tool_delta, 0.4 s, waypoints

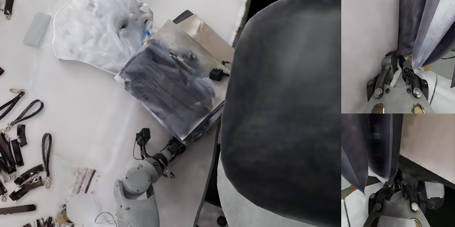R 173 911 226, -58 76 -28, 46 59 66, 0. L 38 936 103, 60 56 57, 40 -83 39, 0. Camera 944, 0 98 21, 100 0 0

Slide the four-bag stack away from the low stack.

R502474513504500500500 L499501493498499501500
